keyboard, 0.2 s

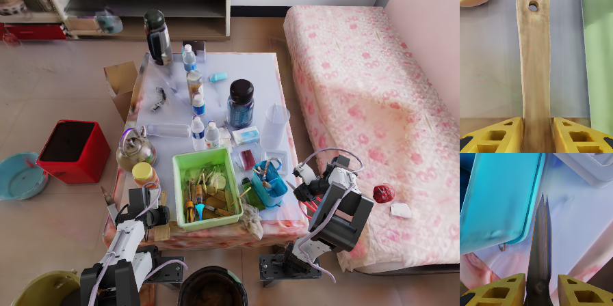R 288 894 401, -40 88 25, 77 17 62, 22. L -236 938 321, 15 90 42, 97 -20 9, 23. Camera 998, 2 84 54, 100 -2 0

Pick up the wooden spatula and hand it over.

R> a36 r34 w19 q6 x22 L> d1 r33 s3 e1 x23
